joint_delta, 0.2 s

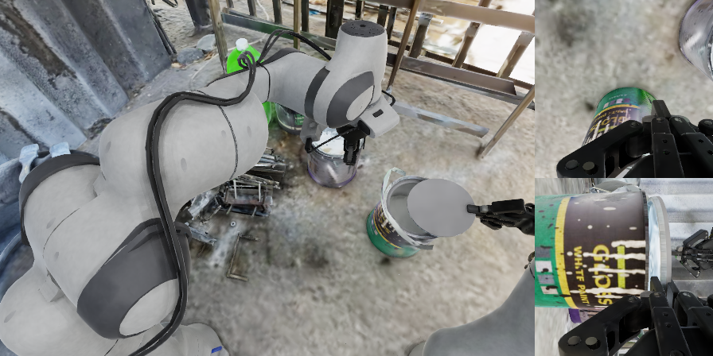R joints -11 33 -40 -129 60 61 -82, 350 -385 190, 16 99 0, 1 0 100, 8. L joints -39 10 -1 -107 -6 114 60, 440 -95 272, -8 -4 -100, 98 -16 -8, 0. Camera 5 -1 935, 50 14 -86, 8 -99 -12

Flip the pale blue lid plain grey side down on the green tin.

R504494498501497497505493
